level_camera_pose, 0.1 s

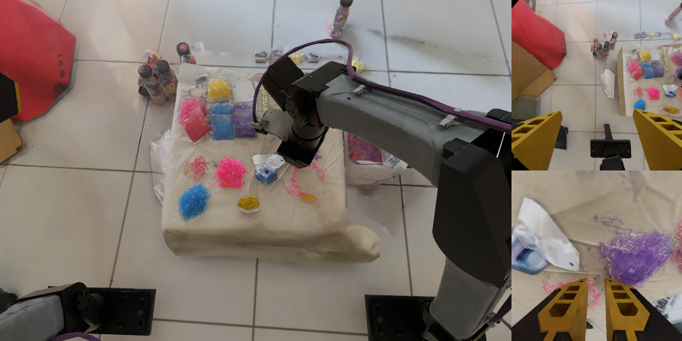R 86 592 232, 1 100 0, 51 -1 86, 17. L -350 298 194, 0 87 50, 100 2 -3, 93. Camera 610, -1 95 31, 100 1 0
R522648308501600500551499586017 L412575298500587550600502497093

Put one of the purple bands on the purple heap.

R522651307502600498551501586017 L412574298
